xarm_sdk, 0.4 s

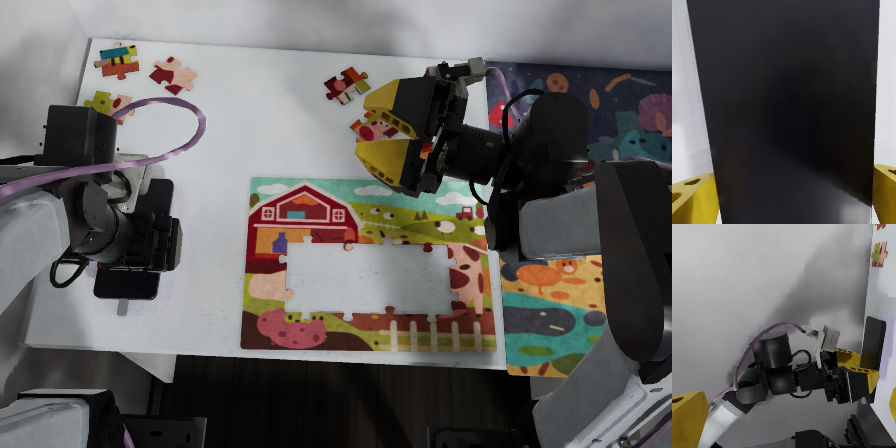R 325 -40 178, 21 98 1, 3 1 -100, 94. L 229 233 37, 20 -2 -98, 0 -100 2, 74. Camera -17 10 730, 39 -3 -92, 4 -100 5
right.set_servo_cartesian([325.5, -40.0, 177.9, -89.2, -1.7, -12.2])
right.set_gripper_position(842)
left.set_servo_cartesian([228.9, 233.3, 37.3, 179.1, -11.5, 0.0])
left.set_gripper_position(664)

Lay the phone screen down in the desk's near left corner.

right.set_servo_cartesian([323.5, -40.8, 164.4, -90.1, 1.2, -12.2])
right.set_gripper_position(849)
left.set_servo_cartesian([224.9, 240.6, 18.1, 179.7, -11.7, 0.2])
left.set_gripper_position(558)
